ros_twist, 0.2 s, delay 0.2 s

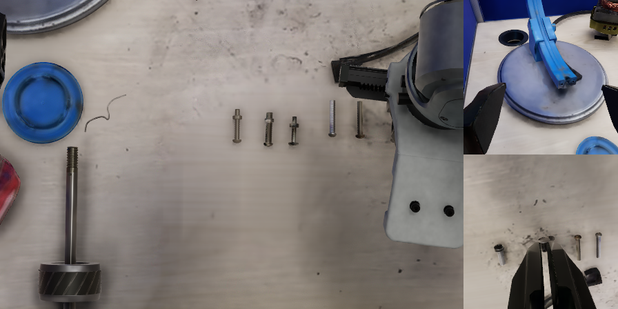R 222 -100 34, -20 3 -98, 11 99 0, 3. L 286 224 92, 93 -21 -31, -22 -98 2, 82. Camera 172 -2 694, 5 4 -100, 5 -100 -4

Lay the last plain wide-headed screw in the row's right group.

right_twist: {linear: {x: -0.004, y: 0.000, z: -0.036}, angular: {x: 0.00, y: 0.02, z: -0.05}}
right_gripper: {position: 0.000}
left_twist: {linear: {x: 0.000, y: 0.000, z: 0.000}, angular: {x: 0.00, y: 0.00, z: 0.00}}
left_gripper: {position: 0.082}
